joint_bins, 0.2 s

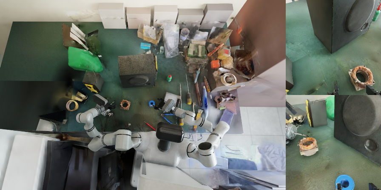R joints 38 95 -136 -111 -141 -45 194, 318 67 77, 34 69 -64, 90 -44 0, 63. L joints 10 -88 31 111 100 115 -145, 236 408 153, 52 -24 -82, -40 -92 1, 64. Camera -19 109 1403, 28 6 -96, 17 -98 -1

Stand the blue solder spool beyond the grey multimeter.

128 128 126 126 128 129 126 255 128 128 128 128 128 128 128 255
